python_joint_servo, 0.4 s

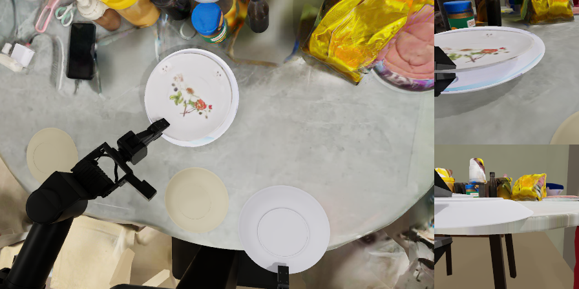R joints 56 -17 31 -70 -119 -21 78, -44 -238 9, 99 -1 -17, -17 0 -99, 47. L joints 21 23 -16 -104 -83 -24 -17, 331 75 44, 59 -59 -55, -39 39 -84, 3. Camera 303 -205 712, -3 19 -98, -1 -98 -19
right.servo_j([0.975, -0.305, 0.535, -1.227, -2.079, -0.358, 1.367])
right.gripper.move(0.047)
left.servo_j([0.368, 0.396, -0.272, -1.815, -1.449, -0.421, -0.289])
left.gripper.move(0.003)

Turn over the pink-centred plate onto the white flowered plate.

right.gripper.move(0.046)
left.servo_j([0.361, 0.392, -0.274, -1.815, -1.450, -0.419, -0.294])
left.gripper.move(0.000)
